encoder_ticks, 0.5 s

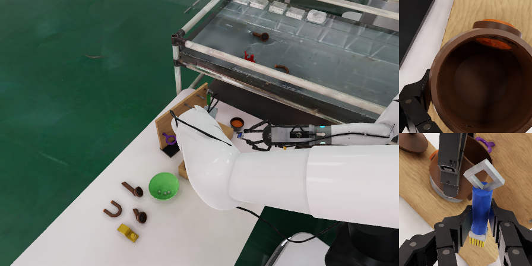R joints 26 -57 -79 80 -97 45 4, 403 -54 149, 84 44 -33, 54 -61 58, 16. L joints -85 72 83 -47 -90 -45 132, 504 14 80, 22 -44 -87, -89 -45 0, 86. Camera 135 486 928, 40 -46 -79, -75 -66 0
2345,1400,1152,2956,948,2564,2091,16,1086,2873,2990,1508,1022,1536,3554,86

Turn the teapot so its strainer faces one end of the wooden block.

2361,1406,1176,2962,948,2547,2272,1,1090,2874,2985,1513,1019,1541,3564,97
